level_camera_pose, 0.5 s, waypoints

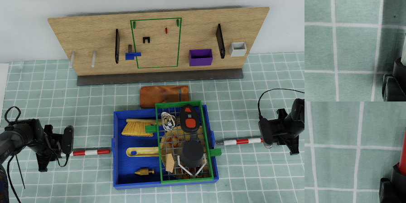R 387 843 276, 9 100 0, -7 0 100, 24. L -358 837 230, -6 100 -1, 5 0 -100, 24. Camera 858, -4 89 45, 100 4 0
R597711319509600500493500600024 L410709307494600499505500400024

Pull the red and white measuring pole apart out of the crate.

R597711319509600499493501600000 L410710307495600499507500400000
